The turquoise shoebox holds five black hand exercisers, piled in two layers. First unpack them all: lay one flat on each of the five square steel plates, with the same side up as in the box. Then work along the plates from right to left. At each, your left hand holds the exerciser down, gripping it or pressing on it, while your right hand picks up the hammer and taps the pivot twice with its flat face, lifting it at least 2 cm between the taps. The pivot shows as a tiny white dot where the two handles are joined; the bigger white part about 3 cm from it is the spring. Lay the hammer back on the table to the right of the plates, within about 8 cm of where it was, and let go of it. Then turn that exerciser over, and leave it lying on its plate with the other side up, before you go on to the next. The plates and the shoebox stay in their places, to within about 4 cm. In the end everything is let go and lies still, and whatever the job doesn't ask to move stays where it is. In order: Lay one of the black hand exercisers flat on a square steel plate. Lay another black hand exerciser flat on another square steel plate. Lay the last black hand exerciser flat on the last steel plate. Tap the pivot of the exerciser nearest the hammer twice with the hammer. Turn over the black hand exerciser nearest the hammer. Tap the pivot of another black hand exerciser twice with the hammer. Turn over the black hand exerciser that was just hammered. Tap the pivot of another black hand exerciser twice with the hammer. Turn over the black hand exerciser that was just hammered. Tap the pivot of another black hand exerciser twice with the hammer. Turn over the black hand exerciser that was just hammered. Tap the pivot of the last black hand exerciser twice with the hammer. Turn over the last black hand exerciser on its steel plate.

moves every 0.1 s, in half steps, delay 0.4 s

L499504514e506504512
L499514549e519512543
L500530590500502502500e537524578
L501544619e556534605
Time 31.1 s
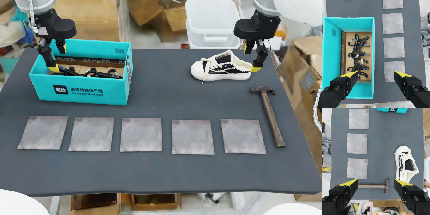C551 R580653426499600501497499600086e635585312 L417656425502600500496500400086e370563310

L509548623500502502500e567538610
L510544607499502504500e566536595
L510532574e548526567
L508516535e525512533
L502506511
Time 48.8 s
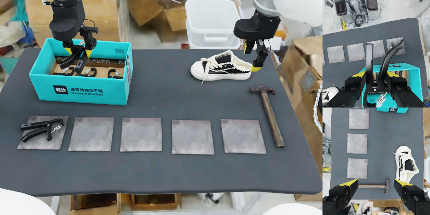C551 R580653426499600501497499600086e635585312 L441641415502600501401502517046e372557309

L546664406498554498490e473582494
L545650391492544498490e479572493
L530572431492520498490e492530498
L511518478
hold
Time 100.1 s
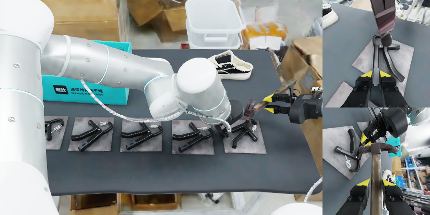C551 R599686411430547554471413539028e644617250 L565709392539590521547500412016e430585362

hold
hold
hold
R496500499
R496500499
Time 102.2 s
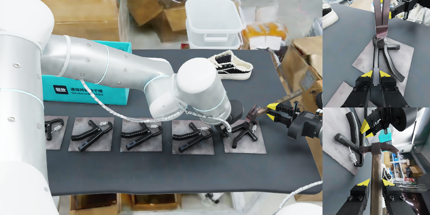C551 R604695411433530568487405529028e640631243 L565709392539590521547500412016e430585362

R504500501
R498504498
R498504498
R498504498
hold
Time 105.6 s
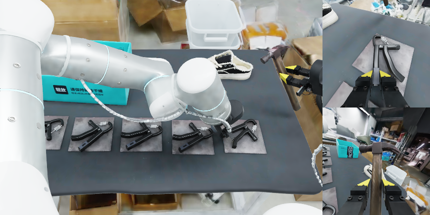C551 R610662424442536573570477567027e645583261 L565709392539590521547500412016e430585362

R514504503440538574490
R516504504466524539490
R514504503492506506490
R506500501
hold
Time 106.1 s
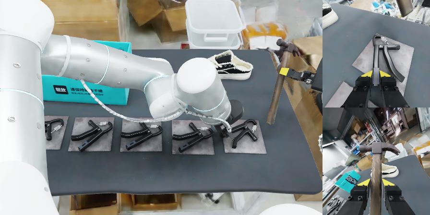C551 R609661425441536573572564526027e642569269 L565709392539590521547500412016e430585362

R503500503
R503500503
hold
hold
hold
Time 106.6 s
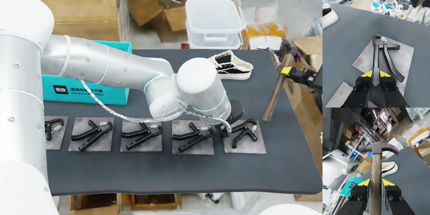C551 R611662425442536573566574516027e641565271 L565709392539590521547500412016e430585362

R500504500498500500490e499498504
R498514498495498497490e498496510
R495530495487494493490e498496518
R494544492482490490490e496494526
R490554491478486487490e496494536
R490562490475486484490e494494542
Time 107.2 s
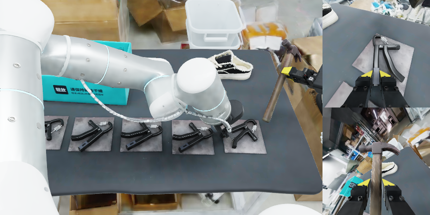C551 R611662425442537573566573516027e641565272 L565709392539590521547500412016e430585362

R494568490474486480490e491494547
R496570491472486477490e490494551
R495570493471486475490e489496555
R497566495472486471490e487496557
R498562498474488469490e485496556
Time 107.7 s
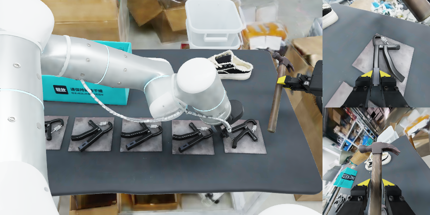C551 R611673423441553560572569510027e640565278 L565709392539590521547500412016e430585362

R498558500476488470490e483496556
R498552502480490471490e484498554
R499544506482492473490e484500550
R498536508485492474490e484500543
R498530510489494477490e485500538
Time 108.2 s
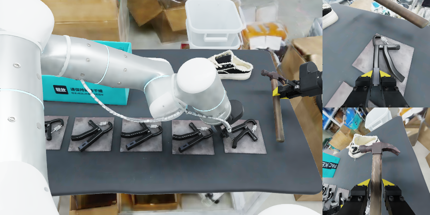C551 R612690422454581536587549503027e637564292 L565709392539590521547500412016e430585362

R496522509492496482490e487500530
R497516505495496487490e491500522
R497510503498498491490e493498513
R500504502e497498505
hold
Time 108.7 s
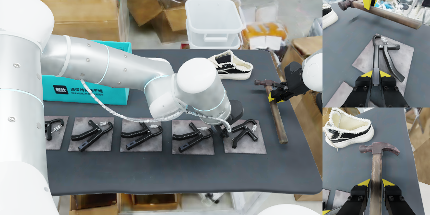C551 R613699424471593523595530503027e634564302 L565709392539590521547500412016e430585362

hold
hold
hold
R500510500
R500524502500498500490
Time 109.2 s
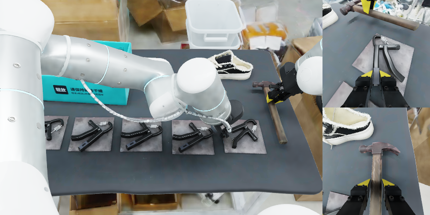C551 R612701425476595521597523504027e633564305 L565709392539590521547500412016e430585362

R498528500
R498528500
R502528500
R502524500
R500518498
R502512502
R502506502500500500516
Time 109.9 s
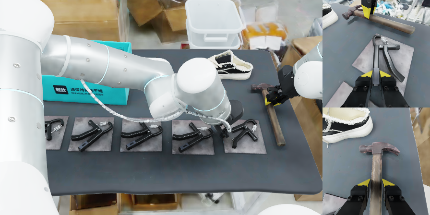C551 R612705425476595521597523505027e633566307 L565709392539590521547500412016e430585362

R500504500500500500516
R500500500500500500514
hold
hold
hold
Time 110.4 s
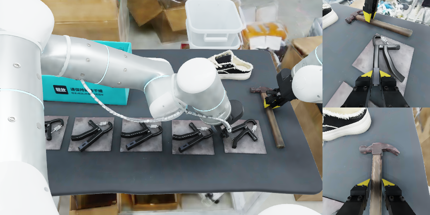C551 R612709425476595520597523504028e633568309 L565709392539590521547500412016e430585362

hold
R500472500 L500478500
R500442500 L500454500
R493440503504498511525 L498448498491498488490
R486462499507496522525 L501454494482496473490
R485478493508498528514 L481484496478492472490
R491476494508498528500 L465506490477492476490
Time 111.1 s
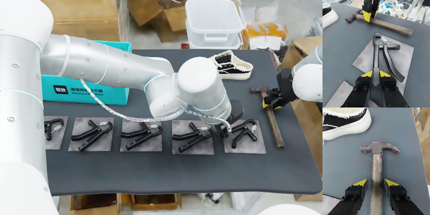C551 R612707424476595519597523504042e633568307 L564708391538590521547501412016e429585362

R494474499508498528500 L469506485477492476490
R496474499508498528500 L470506479475492476490
R496474499508498528500 L471508475475492476490
R496474499508498527500 L471508475475492476490
R498476500508498527500 L473508473475494476490
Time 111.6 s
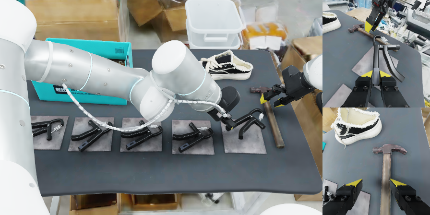C551 R608700421457588521590542510066e640576295 L567696391558581509547476415016e420587360

R497476497508498527500 L474504478473492475490
R498478498508500528500 L474504480473492475490
R498478498506500528500 L475502482475492474490
R498480498506498526500 L477496484476492472490
R498478498508498527500 L479494485474492471490
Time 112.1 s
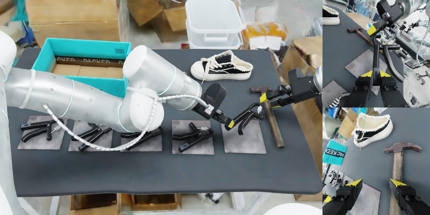C551 R604696418436574522577561517066e645591286 L565691388576564498541449425016e406603355

R499478496506498528500 L480492489474490471490
R501482496506498528500 L481490492476490472490
R502482498506500526500 L482488488476492472490
R498482498506500526500 L484488490474492469490
R497482493506498526500 L483486492474490469490
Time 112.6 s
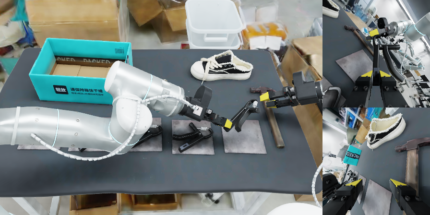C551 R600692415419555522559578523066e646604282 L562687385590543491529426440016e393626344

R499484494506498526500 L483488494474490471490
R504492501505500515500 L487496495486494482490
R506498508 L493502496495498493490
R503496505
R500496502
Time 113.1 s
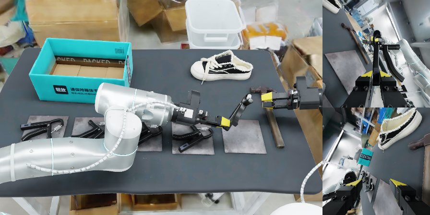C551 R597687412408533520538588528066e645616281 L560682383598517491511410458016e387648329

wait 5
R443488452502494525500e496540464
R345448364513486571500e477612394
R329434335516486584500e465634367
R405464394506494546500e475578414
R480486469502500511500
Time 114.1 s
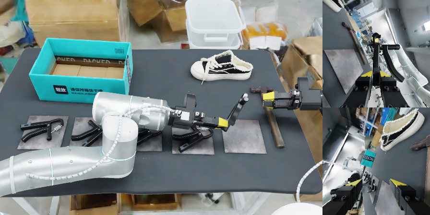C551 R596685412406526521531590530066e644621280 L559682382599511492507408462016e386653323

R504492499
hold
hold
hold
R490496500
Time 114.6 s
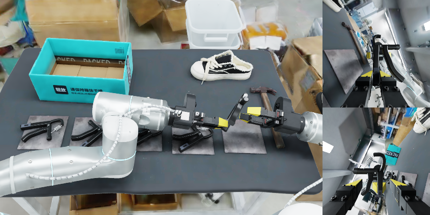C551 R572676390402486515493592538066e640639264 L559682382599511492507408462016e386654323

R479490501502502498500
R480490499
R478492499
R474496504
R475496502
R480496499
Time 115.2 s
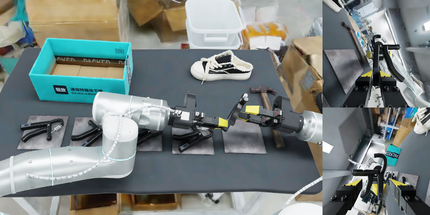C551 R570675390402486516493592539066e640638263 L559682382599511492507408462016e386654323

R486498499
R492502500500500500460
R494502499500500500460
R498502500500500500460
R498500498500500500460
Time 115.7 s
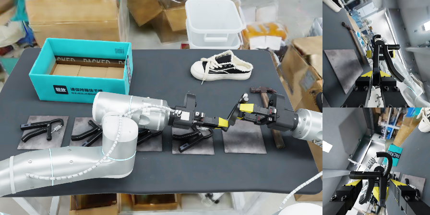C551 R566674391402487516494592539066e640638262 L559682382599511492507408462016e386654323

R498502498500500500460
R498502498500500500460
L500500502500498500518
L500500502500500500518
L500500500500500500514
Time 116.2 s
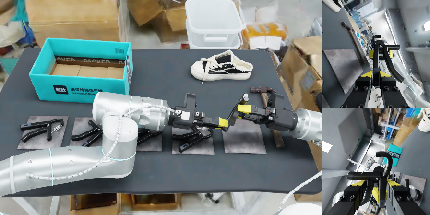C551 R565674391402487516494592539046e640638262 L559682382599511491507408462016e386654323

hold
hold
hold
hold
R508500500497500495490 L488500499
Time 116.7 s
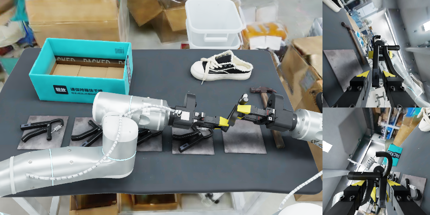C551 R565674391402487516494592539046e640638262 L559682382599510492507408462031e386654323

R519502498492500490490 L477498501
R521502499492500488490 L475498502
R515508499490500479490 L474496504
R506514499484500472490 L473496502
R503510495481498467490 L468498505503500505500
R500512492481496467490 L468500505505500507500
R498516491481496467490 L471494502509502512500
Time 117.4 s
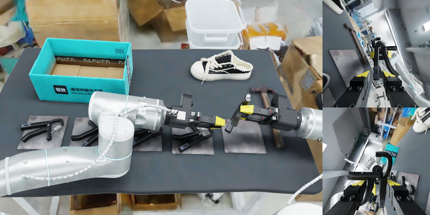C551 R568675391402495517501594535046e642633261 L555682382599511492507408462031e383652322

R497516495480498469490 L472494496512502517500
R495516493480498469490 L472492496514504520500
R495520493481496467490 L477486493514506518500
R497520493481496467490 L478486497514504518500
R497520493481496467490 L479486495514504518500
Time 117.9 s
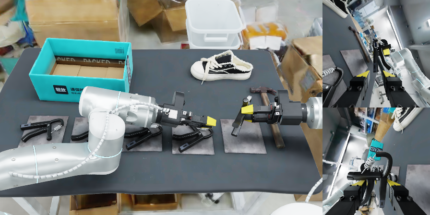C551 R572679391405525516528594519046e646614262 L547683383598519492514410458031e378645321

R499522494481496467490 L477486493514504518500
R499522494481496467490 L477486495514504518500
R499522494480498469490 L479486495514504518500
R502524492480498469490 L479484495514504518500
R504526493481498467490 L479482493514504518500
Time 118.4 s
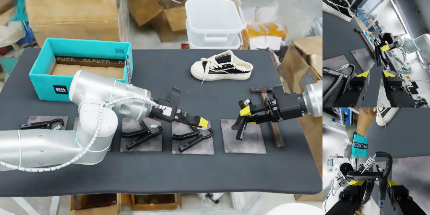C551 R574684391416554509554584503046e647594269 L540683382593536493527419447031e373628324

R503526495479496466490 L479482495514504520500
R501526494479496466490 L479482495514504520500
R505526497481496467490 L481480496516506518500
R507526495481498467490 L481480494516506518500
R507526497479498466490 L481480496514504518500
